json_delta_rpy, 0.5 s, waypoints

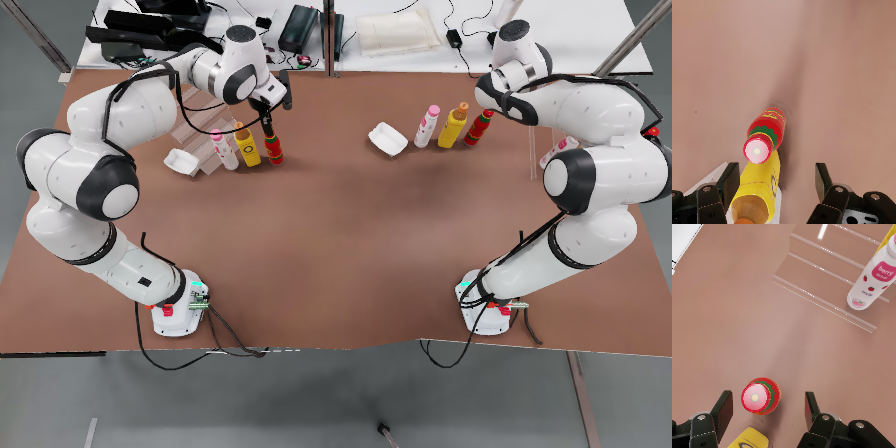R 596 -582 272, 16 -40 -90, -93 -36 -1, 64. L 499 211 269, 2 -1 -100, -98 -18 -1, 64. Camera -205 0 1213, 35 -1 -94, 0 -100 1

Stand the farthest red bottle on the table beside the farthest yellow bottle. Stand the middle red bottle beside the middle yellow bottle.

{"right": {"position": {"x": -54.0, "y": 3.4, "z": 12.0}, "rotation": {"roll": 1.1, "pitch": 1.5, "yaw": 1.0}}, "left": {"position": {"x": -47.3, "y": 7.0, "z": 7.5}, "rotation": {"roll": 0.8, "pitch": 0.9, "yaw": 1.3}}}
